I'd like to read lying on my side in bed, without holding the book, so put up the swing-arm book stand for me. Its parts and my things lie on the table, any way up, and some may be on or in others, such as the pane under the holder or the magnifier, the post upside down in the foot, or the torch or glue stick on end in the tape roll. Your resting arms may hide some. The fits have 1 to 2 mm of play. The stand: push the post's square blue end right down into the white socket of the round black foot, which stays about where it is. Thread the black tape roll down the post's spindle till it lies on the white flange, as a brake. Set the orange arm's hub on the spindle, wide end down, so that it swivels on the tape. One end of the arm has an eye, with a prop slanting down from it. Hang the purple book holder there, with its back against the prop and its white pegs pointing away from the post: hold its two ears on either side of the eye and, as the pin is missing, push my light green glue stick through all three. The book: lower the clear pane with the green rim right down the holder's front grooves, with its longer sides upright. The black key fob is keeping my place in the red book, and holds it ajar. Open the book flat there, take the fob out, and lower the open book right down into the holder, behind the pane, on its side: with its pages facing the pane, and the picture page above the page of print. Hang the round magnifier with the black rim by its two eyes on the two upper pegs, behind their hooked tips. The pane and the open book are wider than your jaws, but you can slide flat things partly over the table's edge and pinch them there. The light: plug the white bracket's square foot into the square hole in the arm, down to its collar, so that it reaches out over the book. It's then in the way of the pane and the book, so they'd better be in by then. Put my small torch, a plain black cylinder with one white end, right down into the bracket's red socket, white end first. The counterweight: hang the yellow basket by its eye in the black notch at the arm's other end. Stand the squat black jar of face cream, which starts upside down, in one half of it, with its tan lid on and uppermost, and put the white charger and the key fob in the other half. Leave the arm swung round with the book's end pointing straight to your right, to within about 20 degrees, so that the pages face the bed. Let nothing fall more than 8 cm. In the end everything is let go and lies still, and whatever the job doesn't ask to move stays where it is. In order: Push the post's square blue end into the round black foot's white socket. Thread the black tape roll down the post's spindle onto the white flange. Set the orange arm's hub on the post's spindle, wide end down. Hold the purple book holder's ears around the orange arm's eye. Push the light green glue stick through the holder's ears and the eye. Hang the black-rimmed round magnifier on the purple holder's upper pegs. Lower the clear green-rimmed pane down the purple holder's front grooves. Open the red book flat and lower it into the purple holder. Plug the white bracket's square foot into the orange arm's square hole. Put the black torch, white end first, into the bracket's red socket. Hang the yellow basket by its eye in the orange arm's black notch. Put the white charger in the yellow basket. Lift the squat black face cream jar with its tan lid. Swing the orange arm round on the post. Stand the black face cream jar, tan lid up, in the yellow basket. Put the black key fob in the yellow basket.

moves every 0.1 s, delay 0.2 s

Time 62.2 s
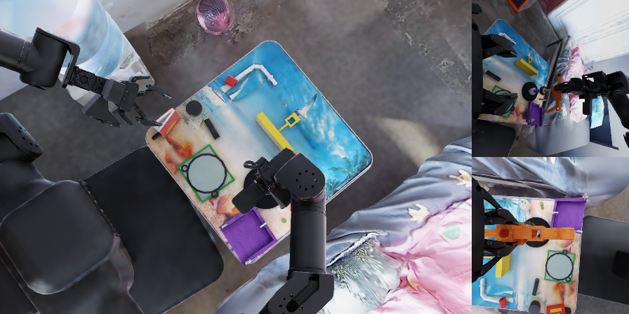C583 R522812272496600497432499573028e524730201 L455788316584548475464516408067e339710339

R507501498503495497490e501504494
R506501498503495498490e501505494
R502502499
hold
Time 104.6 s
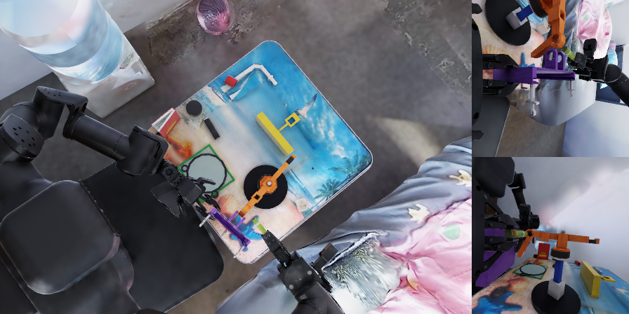C583 R520828235435500576509599508014e511763169 L485844249563551442433498426023e373790313

L504499504
L505498504
L505498504
L504498504
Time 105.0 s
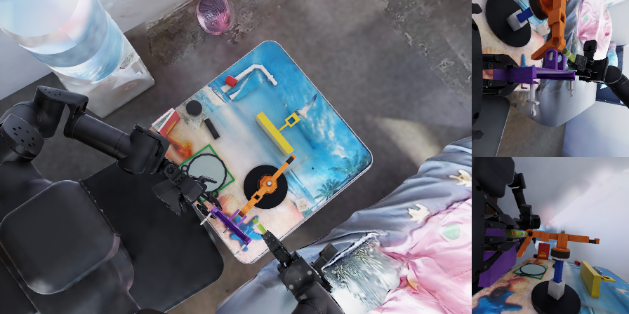C583 R520828235435500576509599508014e511763169 L486844250563551442433498426023e374790314

L504498504
L505498504
L505498503
L503498502
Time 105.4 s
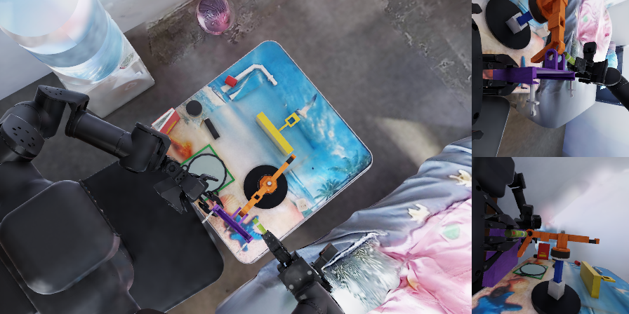C583 R520828235435500576509599508014e511763169 L487844252563551442433498426023e375790314

L502498501
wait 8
L502500503
L505500505
L505500508500502500490
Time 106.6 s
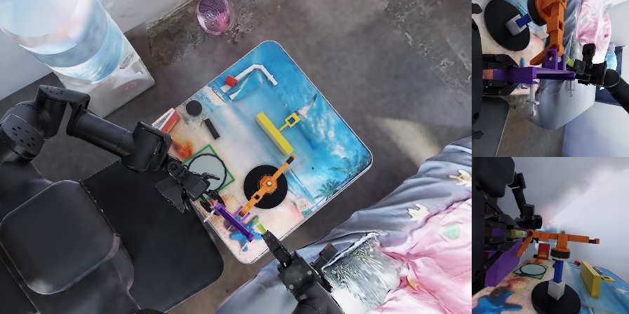C583 R520828235435500576509599508014e511763169 L488844252563550441433498426023e376790314

L503500509500504500490
L501500511500504500490
L500501510500504500490
L500502507
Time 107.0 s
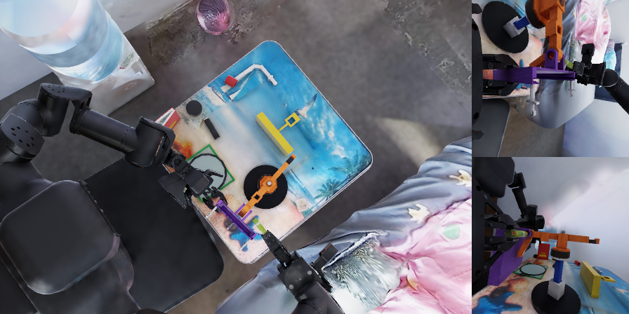C583 R520828235435500576509599508014e511763169 L489843255561550438429498429023e377789316

R499500503 L499502506501502500490
R497500505499499499490 L497501505501503500490
R496499505 L498501505501503500490
R497498504 L498502504500503500490
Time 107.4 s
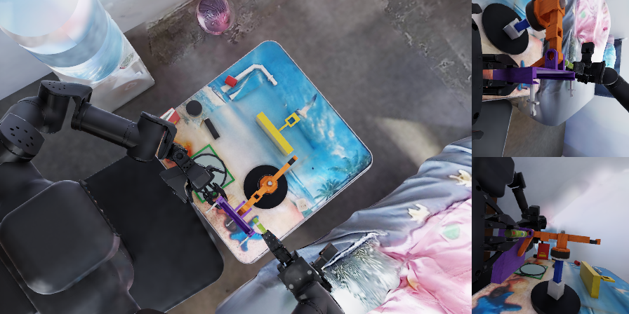C583 R520828236435501576509599507014e511763169 L489843258558550436427498432023e378788317

R498498503 L498502504500503500490
R498498503 L497503505501503501490
R498499503 L498502504
R498499503 L498502504500502500490
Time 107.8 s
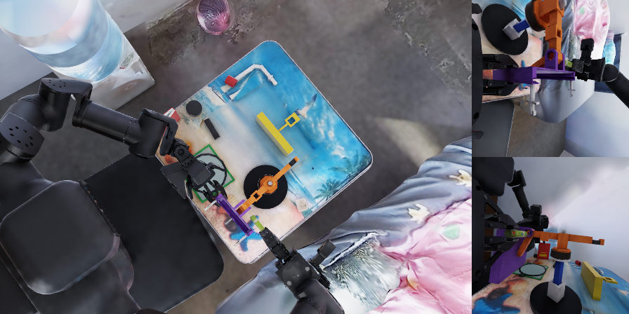C583 R519827238435501576509599507014e511763169 L489843259556549433424498435023e379787319

R497499503499500500490 L497502504500503500490
R497499503 L497503505
R497499502 L498502504501502500490
R497499502 L498502502
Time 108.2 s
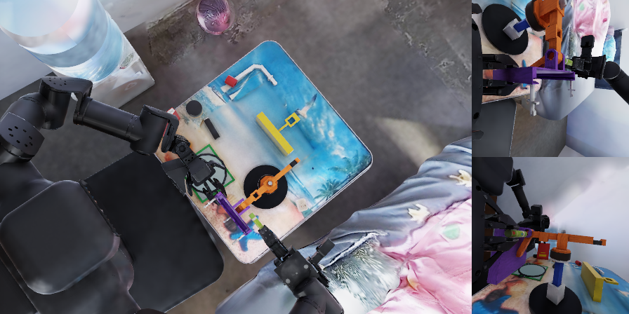C583 R518827239435501576509599506014e511762168 L489843260554549432422498438023e380787319

R497500503499499500490 L499502501
R497500503 L498502500
R497499504 L498502500
R498499502 L499502500
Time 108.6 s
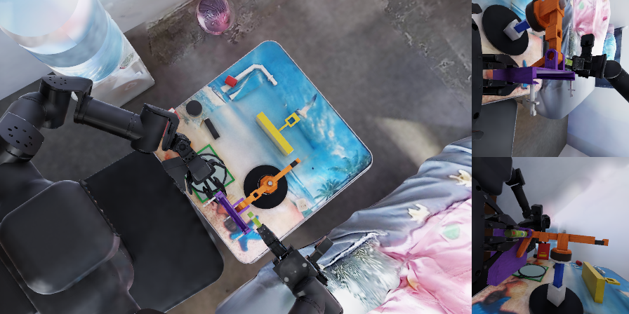C583 R517827240434502575509599506014e511762168 L488843261553549431421499439023e380786320

L499502500
L499502500
L499501500
hold
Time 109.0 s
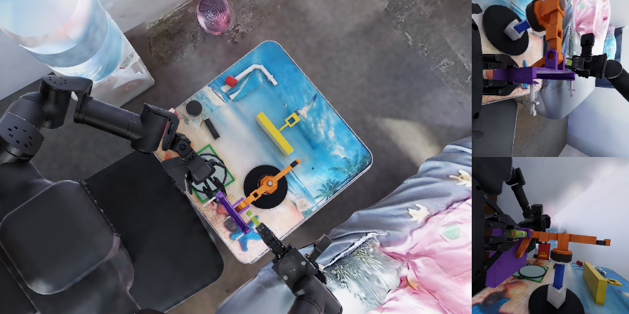C583 R516827240434502575509599506014e512762168 L488843261553550431421499439023e380786320

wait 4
R500499502
R500499503
R499498504
R497499505
R496499505
R495500505
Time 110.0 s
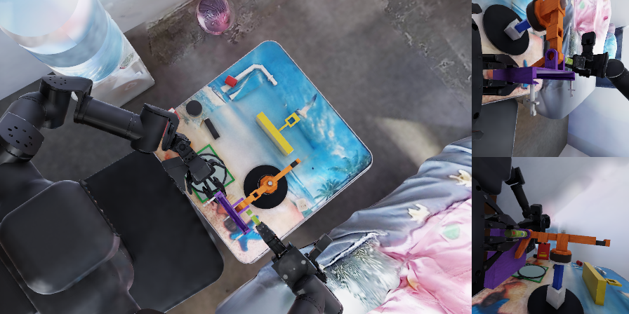C583 R516827242434502575510599505014e512762168 L488843261553550431421499439023e380786320

R496500504
R497499503
R497499502
R497499502
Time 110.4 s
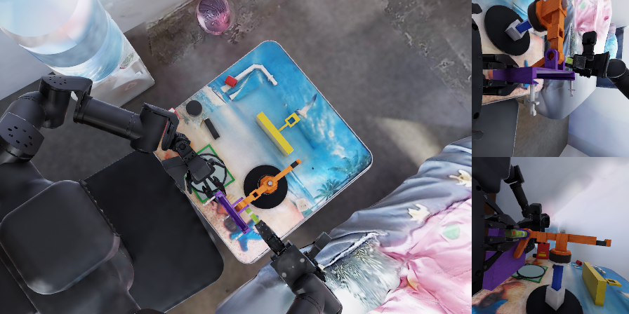C583 R515827243434503575510599505014e512762168 L488844261553550431421499438023e380786320

R497499502
R497499502
R497499502
R497499502
R497499502
R497499502
R497499502
R497500502
R497500502
R499500500
R500500498
R500500497
R500501496
R501501497
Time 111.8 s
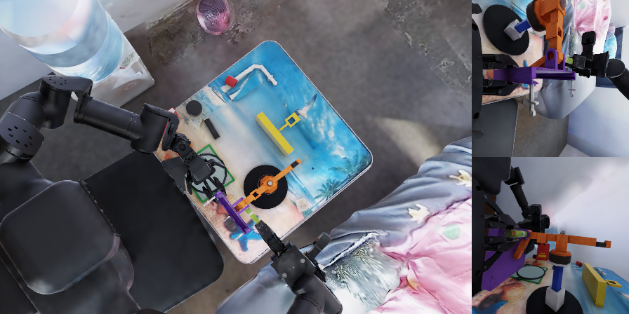C583 R515826242434502575509599506014e512762168 L488843261553550431421499439023e380786320

R501502497 L499501501
R501502498 L499501501
R500502498 L499501501
R500502498 L499502501
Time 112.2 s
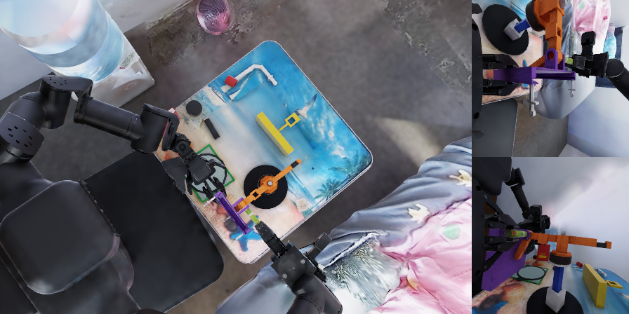C583 R515826242434502575509599506014e512762168 L488843261553550431421499439023e380786320

R500501499
R500501499
R501501498
R501502498
R501502498
R501502498
R500501499
hold
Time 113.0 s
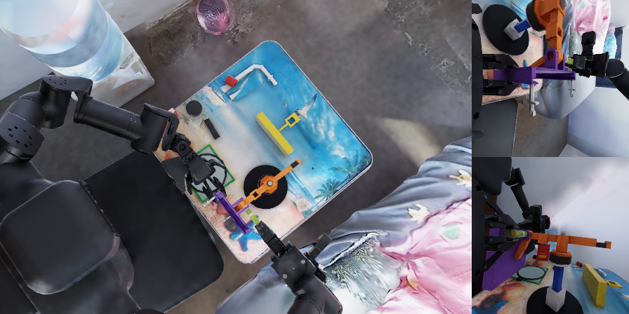C583 R515826242434502575509599506014e512762168 L488843261553550431421499439023e380786320

hold
R500502499
R500502499
R499501500
R498502501
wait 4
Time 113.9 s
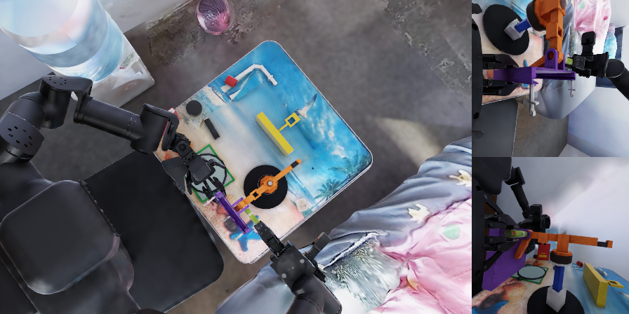C583 R515827242434502575509599506014e512762168 L488843261553550431421499439023e380786320

R499500501
R499500502
R499500502 L501500501
R499500502
R499500503 L501499501
R499500503 L502498501
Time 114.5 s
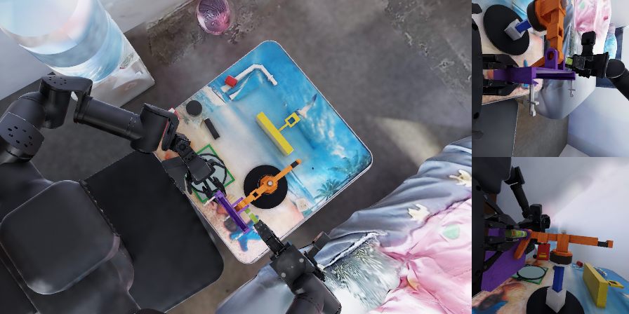C583 R515827243434502575510599506014e511762168 L488844261553550431421499438023e380786320

L502499500
L501499500
L501498500
L501498500
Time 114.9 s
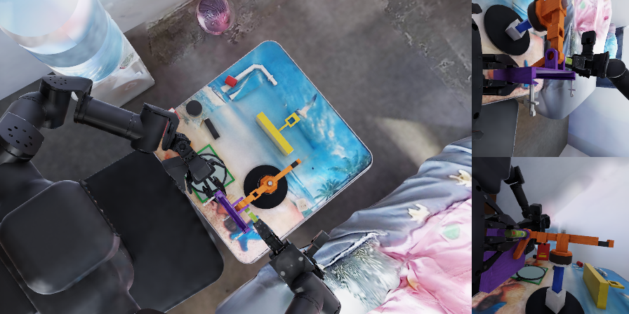C583 R514827244434502575509599506014e511762168 L488843261553550431421498439023e380786320

L501499500
hold
hold
L501498500
L501498500
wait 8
R500499500 L501499501
R499499501
R498500503
R497500503
R496500504
R497500502
R496500502
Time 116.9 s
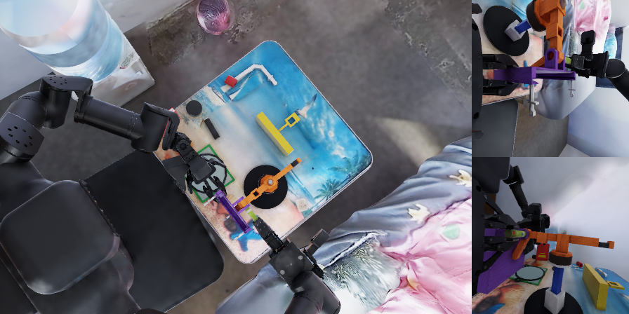C583 R514826245434502575510599506014e512762168 L489843261553550431421499439023e380786320

R496501503
R497501502
R498501500
hold
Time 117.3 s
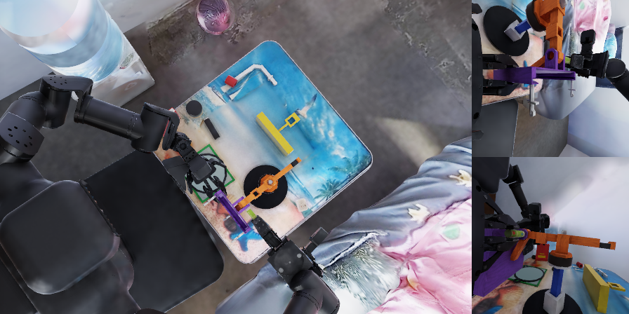C583 R513826246434502575510599506014e511762168 L489843261553550431421499439023e380786320

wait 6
R498500502
R496500504
R495500505
R495500505
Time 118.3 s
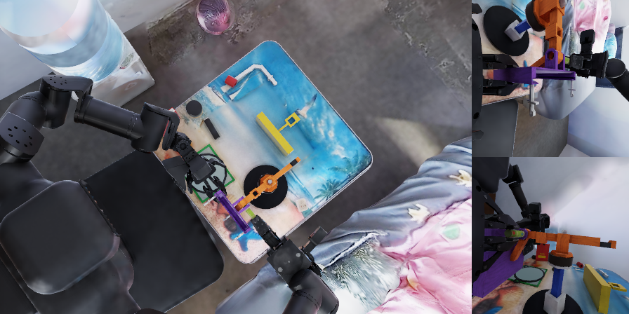C583 R512827247434502575510599506014e511763168 L489843261553550431421499439023e380786320

R496500505
R495500506
R495500507
R495500507
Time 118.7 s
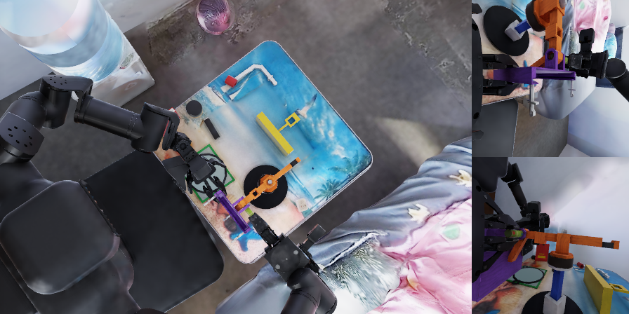C583 R511827248434502575510599505014e511763168 L488843261553550431421499439023e380786320

R496500505
R495500505
R495500506
R495500506
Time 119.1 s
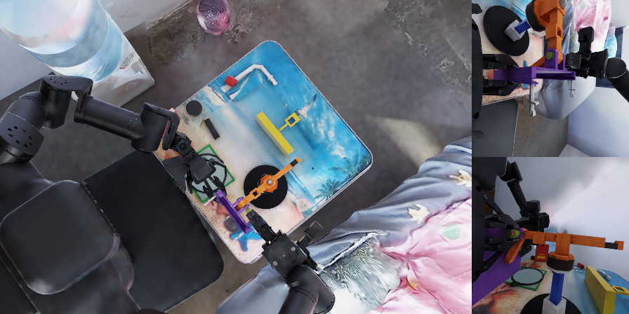C583 R509827251434502575510599505014e511763169 L488843261553550431421499439023e380786320

R497500504
R499499502
hold
hold
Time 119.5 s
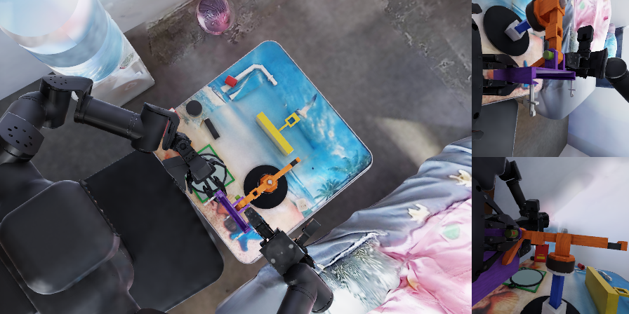C583 R508827252434502575509599506014e511764169 L488843261553550431421499439023e380786320

hold
hold
R500500500500500500514
R500500500500500500514
R500500500500500500512
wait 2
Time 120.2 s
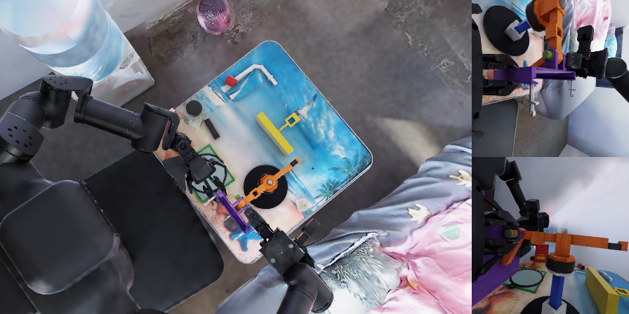C583 R508827252434502575509599506026e511764169 L488843261553550431421499439023e380786320

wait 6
R504500496
R508500491
R511501488
R509501491
